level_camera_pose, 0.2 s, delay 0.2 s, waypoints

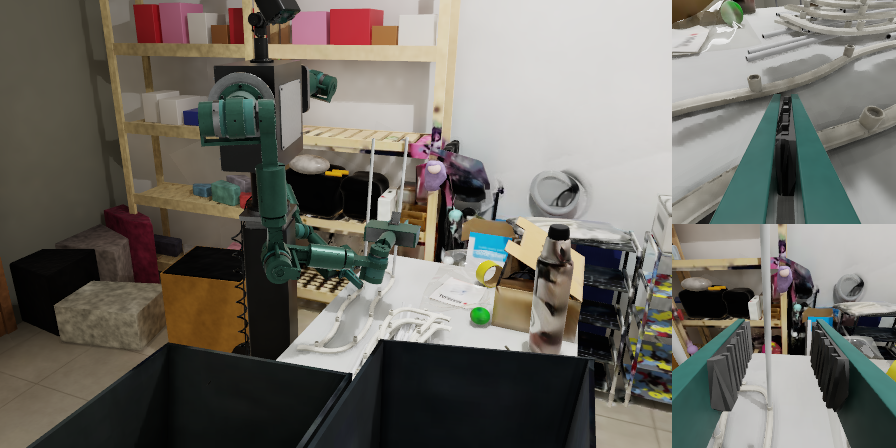R 198 563 1551, 28 9 95, 96 3 -29, 38. L 76 786 1574, 61 35 -71, -76 0 -65, 0. Base. Head -15 58. Camera 821, 0 34 94, 100 0 0
R550641638528509595596503471038 L519697644561535429424500435000 B500500500 E500500

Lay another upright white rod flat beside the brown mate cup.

R551639659527498596596506473038 L518698644561539431425499434000 E503499
